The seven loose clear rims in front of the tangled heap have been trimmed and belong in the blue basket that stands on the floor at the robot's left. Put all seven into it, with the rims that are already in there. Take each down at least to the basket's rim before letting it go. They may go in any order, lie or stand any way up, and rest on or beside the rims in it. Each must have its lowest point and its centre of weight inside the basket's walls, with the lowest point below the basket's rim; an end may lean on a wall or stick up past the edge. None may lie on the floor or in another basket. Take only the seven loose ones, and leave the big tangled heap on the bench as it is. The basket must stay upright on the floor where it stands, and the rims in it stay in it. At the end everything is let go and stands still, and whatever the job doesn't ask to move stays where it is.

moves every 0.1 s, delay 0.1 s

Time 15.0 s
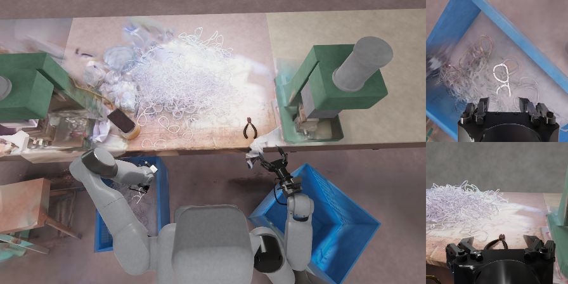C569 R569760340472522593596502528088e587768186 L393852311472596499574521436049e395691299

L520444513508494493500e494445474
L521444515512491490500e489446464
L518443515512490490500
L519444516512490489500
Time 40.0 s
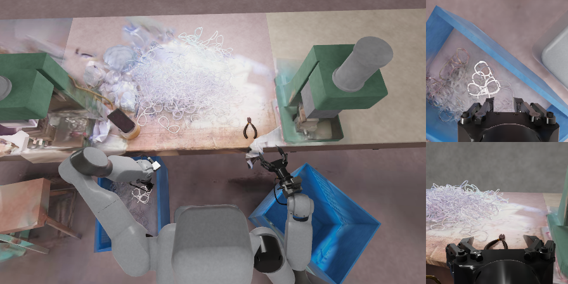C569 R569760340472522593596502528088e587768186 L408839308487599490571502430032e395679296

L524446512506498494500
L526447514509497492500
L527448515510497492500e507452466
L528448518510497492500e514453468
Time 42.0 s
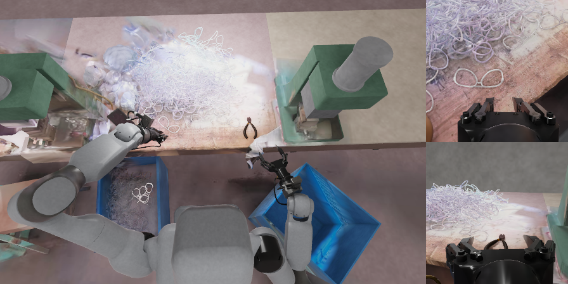C569 R569760340472522593596502528088e587768186 L444764362529587540582499443032e400640265

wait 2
L506510508
L512521517
L510520513
L510520513
L512523518
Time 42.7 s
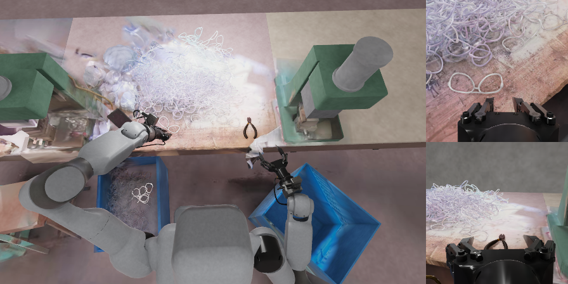C569 R569760340472522593596502528088e587768186 L448770367530587540582498443032e402643272

L510519513
L509520513
L511524518
L509521512e502517520
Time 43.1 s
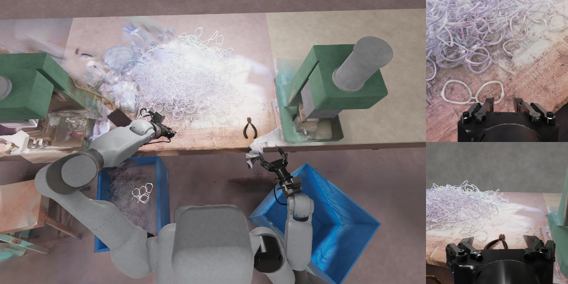C569 R569760340472522593596502528088e587768186 L453779373530587540582498443032e405648282

L506517509e499516515
L507517511
L506518509
L505516508
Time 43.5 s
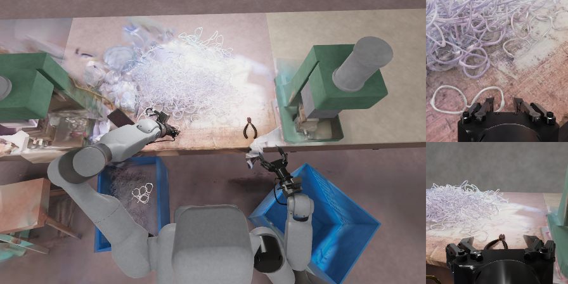C569 R569760340472522593596502528088e587768186 L456786378530587540582498443032e407654289

L503511506
L502507503
L500502502500500500468
L500501501500500500468
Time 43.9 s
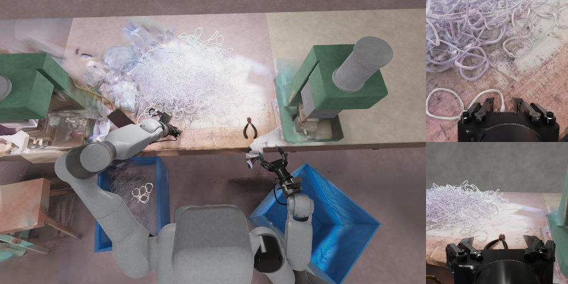C569 R569760340472522593596502528088e587768186 L458790379530587540582498443026e408657292

L500500500500500500479
hold
hold
hold
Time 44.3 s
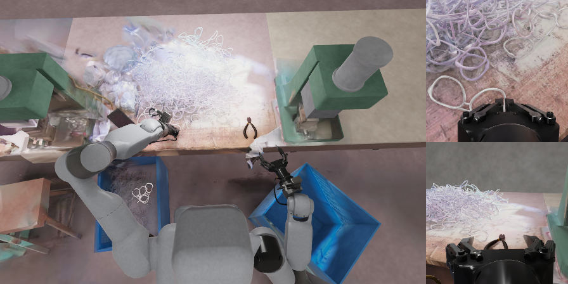C569 R569760340472522593596502528088e587768186 L458790380530587540582498443003e408657292

L493493492
L485487485
L478484480e476490474
L477485477e474492471
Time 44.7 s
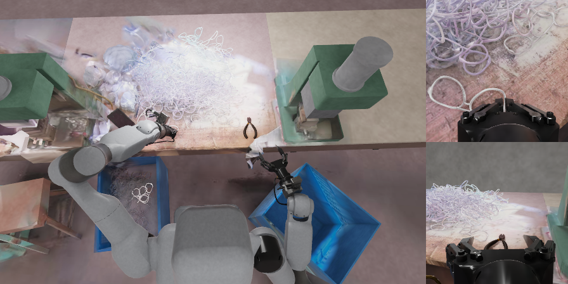C569 R569760340472522593596502528088e587768186 L454787376530587540582498443003e405655288

L480486479
L487491486
L484482483
L477470476
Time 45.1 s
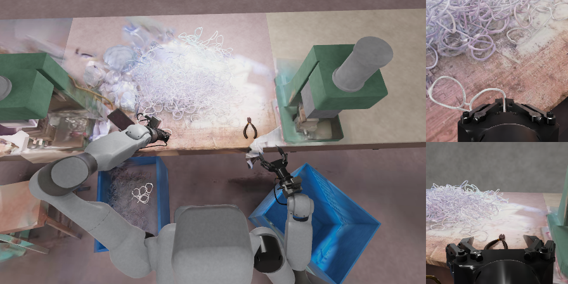C569 R569760340472522593596502528088e587768186 L447782368530587540582498443003e397652278

L484477486
L495492496
L499500498e496502498
Le496502498
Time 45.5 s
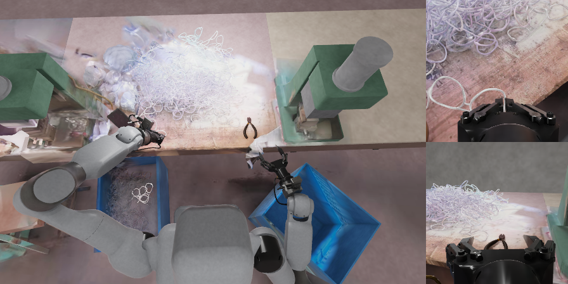C569 R569760340472522593596502528088e587768186 L442775364530587540582498443003e393648270

hold
hold
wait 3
L497498486498500501498
L495495473496501502498
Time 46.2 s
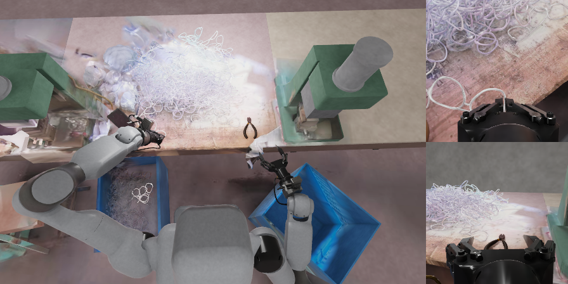C569 R569760340472522593596502528088e587768186 L441775363529587539582498443003e392648268

L493494466495501503498
L492495465494500503498
L493495466494500503498e512482482
L493496467494500503498e516480484
